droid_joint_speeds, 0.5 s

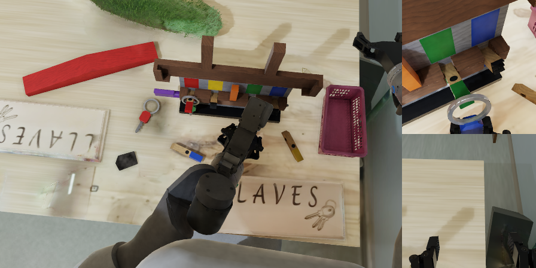R joints 13 17 -5 -104 21 60 -4, 578 -238 173, 83 9 -56, 13 -99 3, 72. L joints 6 8 44 -124 -38 58 52, 359 -5 101, 70 -22 -68, -31 -95 0, 23. Camera 130 53 841, 27 5 -96, 17 -99 0

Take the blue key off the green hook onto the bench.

[0.00, 0.00, 0.00, 0.00, 0.00, 0.00, 0.00, 0.00, -0.34, 0.65, -0.03, -0.04, -0.57, 0.15, -0.48, 0.84]
